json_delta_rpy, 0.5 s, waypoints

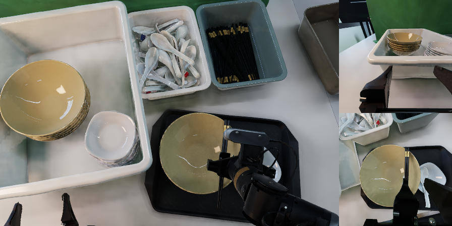R 226 -151 153, 45 -6 -89, -25 -97 -5, 44. L 183 308 143, 97 6 -24, 6 -100 -3, 99. Camera 132 18 793, 34 -5 -94, -13 -99 0

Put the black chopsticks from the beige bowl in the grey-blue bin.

{"right": {"position": {"x": 3.6, "y": 11.6, "z": -2.0}, "rotation": {"roll": -3.4, "pitch": -0.2, "yaw": -2.6}, "grip": 0.42}}
